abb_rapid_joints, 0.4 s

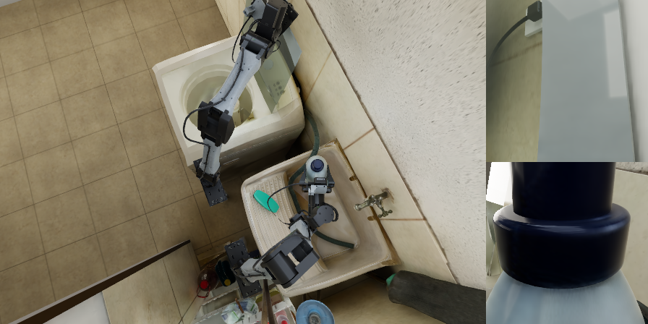R joints 17 114 43 71 -48 -15, 395 60 328, 43 90 -1, 88 -41 25, 75. L joints 39 113 119 -34 -7 -67, 436 567 511, 61 64 -47, 61 0 79, 98. Camera 80 9 1233, 8 19 -98, 93 -37 0
T_ROB_R: MoveAbsJ [16.5,114.2,43.0,70.6,-47.8,-15.1], vmax, fine, tool0;
T_ROB_R: g_MoveTo 75.2;
T_ROB_L: MoveAbsJ [38.6,113.4,119.0,-33.8,-6.5,-67.2], vmax, fine, tool0;
T_ROB_L: g_MoveTo 97.5;

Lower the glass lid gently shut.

T_ROB_R: g_MoveTo 40.0;
T_ROB_L: MoveAbsJ [47.1,101.1,106.7,-36.8,4.8,-62.3], vmax, fine, tool0;
T_ROB_L: g_MoveTo 92.7;
